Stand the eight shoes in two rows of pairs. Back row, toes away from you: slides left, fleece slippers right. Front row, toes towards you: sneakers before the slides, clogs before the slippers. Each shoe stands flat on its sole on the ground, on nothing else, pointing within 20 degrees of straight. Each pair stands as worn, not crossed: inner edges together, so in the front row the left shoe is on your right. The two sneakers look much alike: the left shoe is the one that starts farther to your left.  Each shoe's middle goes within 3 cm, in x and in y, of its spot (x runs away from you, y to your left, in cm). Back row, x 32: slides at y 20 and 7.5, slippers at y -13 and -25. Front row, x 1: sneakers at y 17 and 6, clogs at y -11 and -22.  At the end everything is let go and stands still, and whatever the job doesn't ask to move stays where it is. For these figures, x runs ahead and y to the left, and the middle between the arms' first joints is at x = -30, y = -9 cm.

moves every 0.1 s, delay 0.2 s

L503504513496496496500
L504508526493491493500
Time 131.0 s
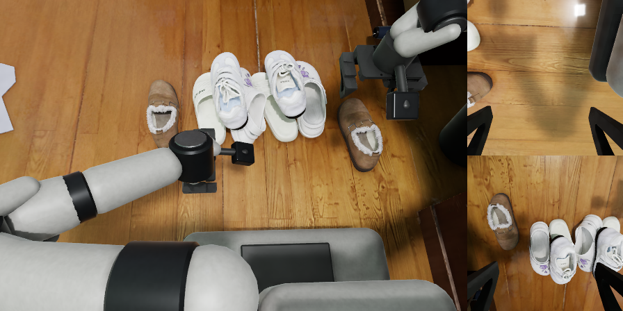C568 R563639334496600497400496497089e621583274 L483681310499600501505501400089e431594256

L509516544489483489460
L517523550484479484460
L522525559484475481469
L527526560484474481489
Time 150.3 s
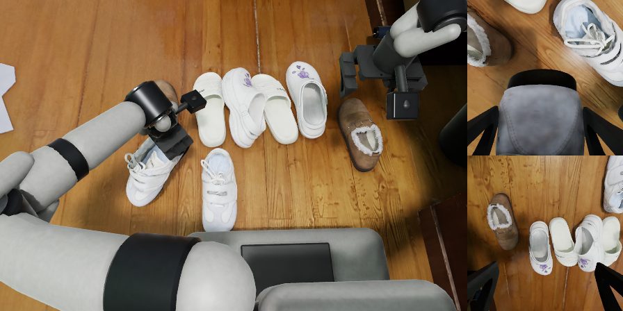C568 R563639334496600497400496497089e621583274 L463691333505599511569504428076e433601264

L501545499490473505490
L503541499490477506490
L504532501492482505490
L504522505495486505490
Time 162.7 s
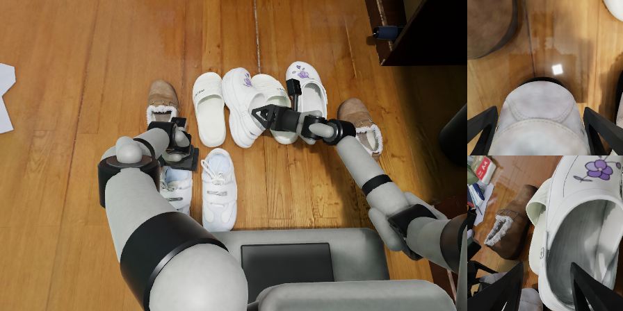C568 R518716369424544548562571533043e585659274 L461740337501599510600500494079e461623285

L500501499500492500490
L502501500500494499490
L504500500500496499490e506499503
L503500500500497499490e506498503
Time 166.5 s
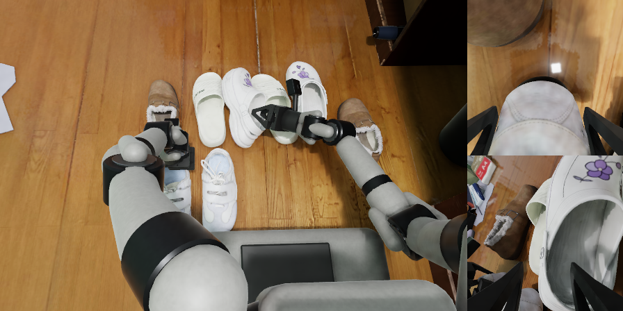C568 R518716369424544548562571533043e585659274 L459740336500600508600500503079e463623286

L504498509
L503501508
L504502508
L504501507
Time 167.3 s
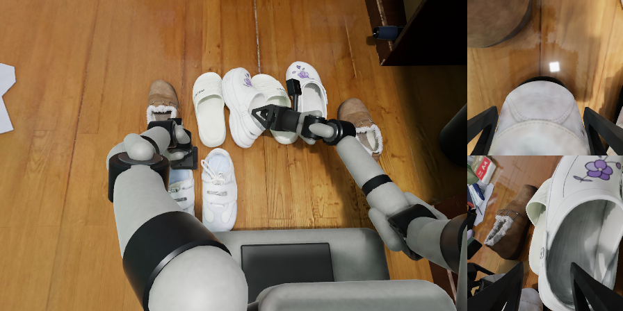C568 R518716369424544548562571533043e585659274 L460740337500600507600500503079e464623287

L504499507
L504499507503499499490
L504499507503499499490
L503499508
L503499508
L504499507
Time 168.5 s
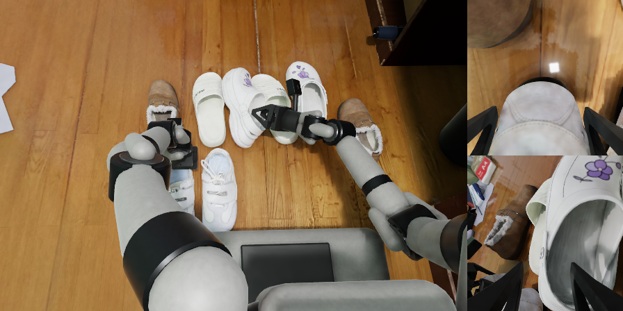C568 R518716369424544548562571533043e585659274 L461741337500600510600500503086e465623287

L502496505
L503497505
L503497506
L503496505
L501497504
L502498503
L501499502
hold
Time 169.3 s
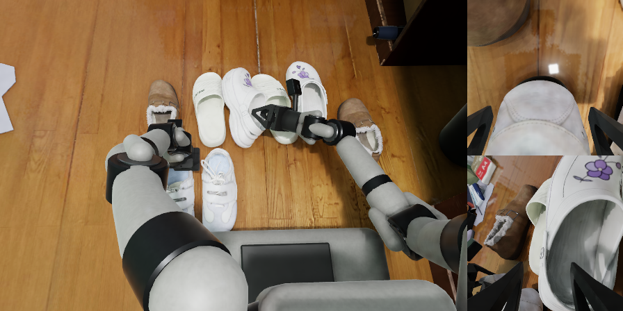C568 R518716369424544548562571533043e585659274 L461741336500600509600499503088e463623286

hold
Le487506494
Le476513488
L495502495e474519483
L489508487498501503500e475525479
L490507487498502504500e477530476
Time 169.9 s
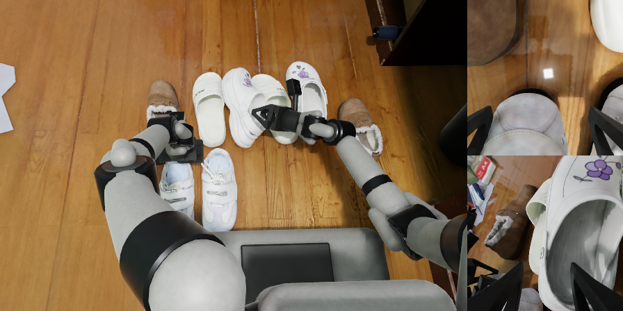C568 R518716369424544548562571533043e585659274 L464738341503599512600496505088e459625284

L490504489498503504500e480533473
L487504490498503504500
L485503492499502505500
L487498499500501505500
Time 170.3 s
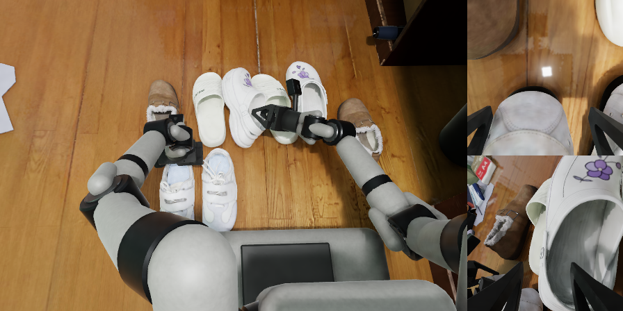C568 R518716369424544548562571533043e585659274 L464740338504599510600496504089e453633278

L489495505502500503500
L491493511503499501500
L491492512503498501500
L494493510502498501500
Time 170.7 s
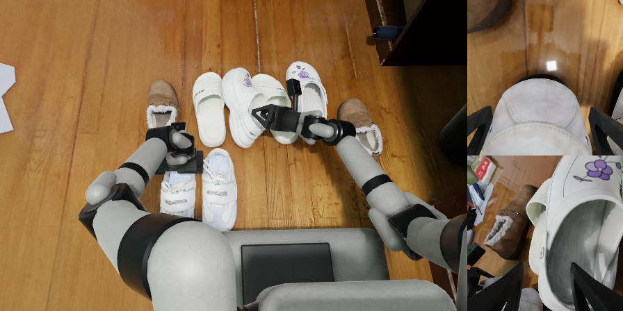C568 R518716369424544548562571533043e585659274 L463742335502600507600498502089e452636276

L497496507
L499498504
L499499502
L499499502
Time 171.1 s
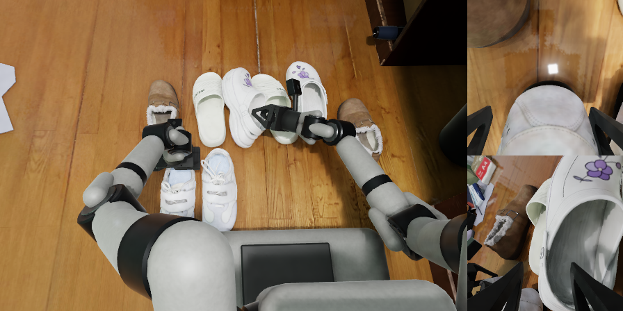C568 R518716369424544548562571533043e585659274 L461741337501600509600499504089e452636276

hold
hold
hold
L500493501500502500500
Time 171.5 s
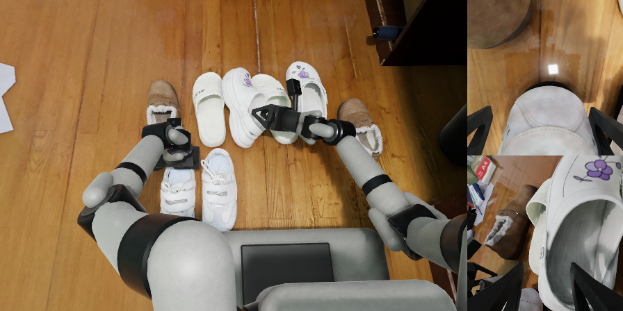C568 R518716369424544548562571533043e585659274 L461740337500600509600499504089e452636276

L500487502500503500500
L500477504501506500500
L497471505500508499500
L493467512500511496500e490468507
L490467516500513493500e493465510
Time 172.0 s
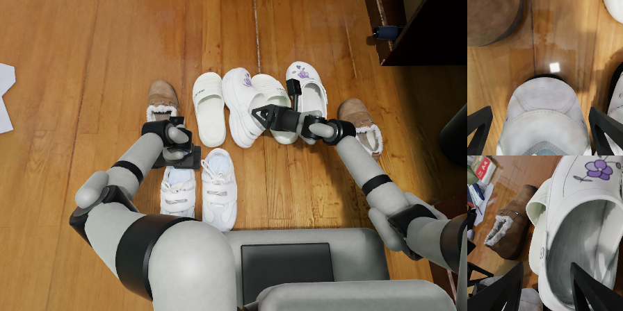C568 R518716369424544548562571533043e585659274 L461734337501600508600499495089e449632275

L486473522505508495500
L481481524509500497500
L484495526515490498500
L484506527519483499500
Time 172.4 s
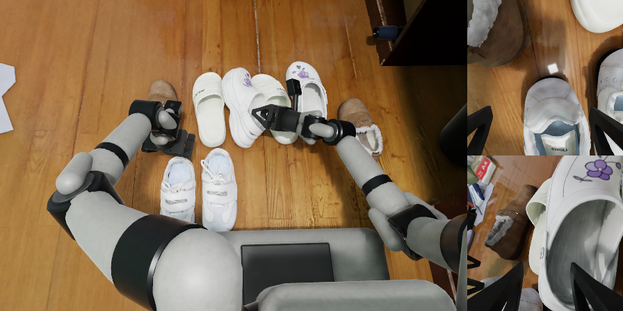C568 R518716369424544548562571533043e585659274 L458724343509599511598493483089e446624276

L486512522519481498500
L487514518518481498500
L490510514514485498500
L494507511510489499500
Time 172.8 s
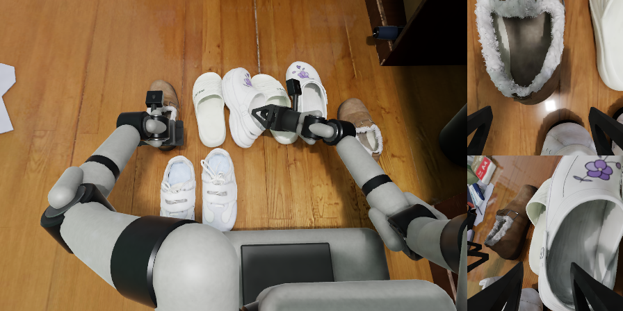C568 R518716369424544548562571533043e585659274 L449726356502590543600495507089e444628272

L498503507505494499500
L503502502e502498503
L503501500e502496503
hold
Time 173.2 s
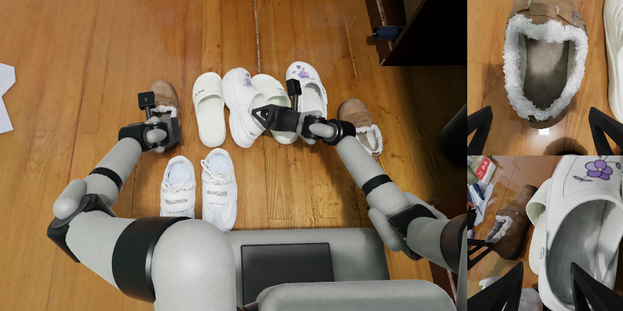C568 R518716369424544548562571533043e585659274 L447727359498586551599493516089e444632270

L502495505
L502496505
L501498503
L502499502
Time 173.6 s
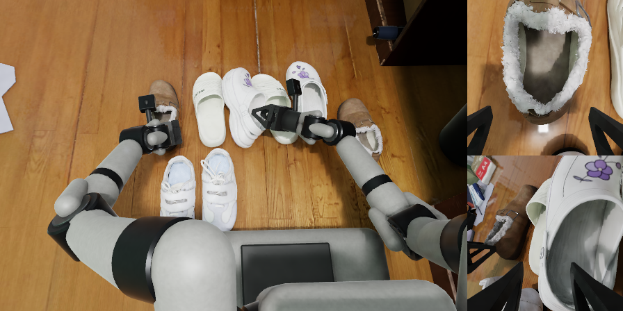C568 R518716369424544548562571533043e585659274 L448728358498587550598493516089e444631271

hold
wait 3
R494503503
R489507506
R483510509
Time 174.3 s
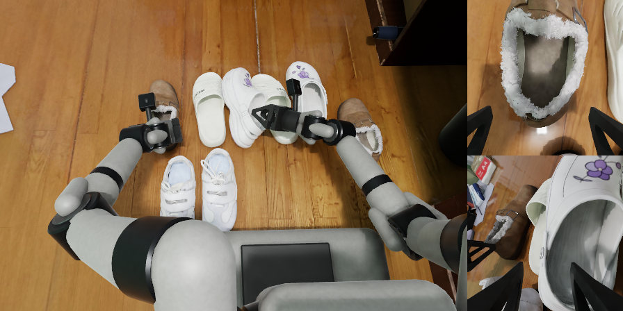C568 R518718369424544547562572532043e584658275 L448728358498586550598493516089e444631271

R479506513
R479504512
R480502511
R486501508
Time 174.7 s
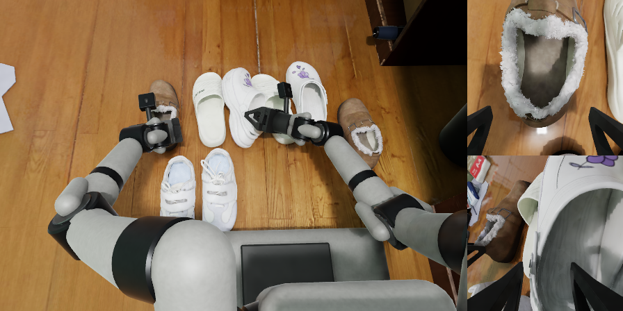C568 R511724371424545547562572531043e577656279 L448728358498586550598493516089e444631271

R489499507
R494497505
R497496503
R498496502501500500460
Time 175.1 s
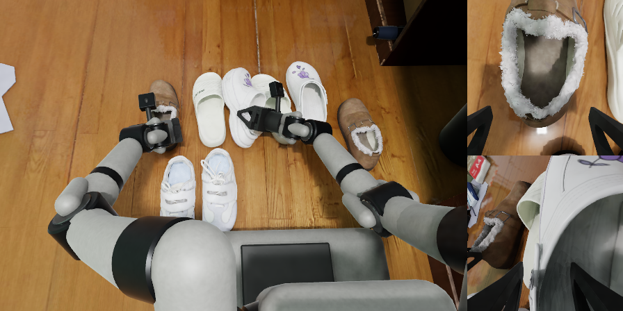C568 R508726373424545547562572531043e571653283 L448728358498586550598493516089e444631271

R498497502501500500460
R499497501501500500472
R500499501500500500487
R501501500500500500487
